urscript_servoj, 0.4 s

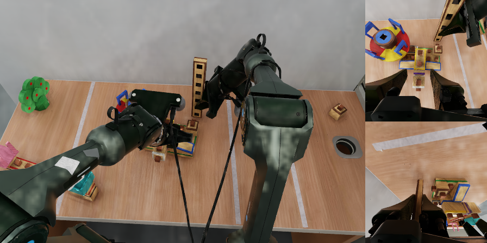R joints -3 117 -86 34 66 81, 410 -53 74, 7 50 -86, -99 14 -1, 15. L joints -30 74 -40 16 35 -34, 272 45 113, 49 -8 -87, -11 -99 3, 53. Camera -112 -31 712, 58 3 -81, 6 -100 0
servoj([-0.0512, 2.0491, -1.5077, 0.5942, 1.1525, 1.4069]) # right
rq_move(215) # right
servoj([-0.5251, 1.2869, -0.7048, 0.2817, 0.6125, -0.5985]) # left
rq_move(120) # left

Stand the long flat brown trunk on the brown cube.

rq_move(255) # right
servoj([-0.5287, 1.3177, -0.6847, 0.3277, 0.5639, -0.6120]) # left
rq_move(119) # left
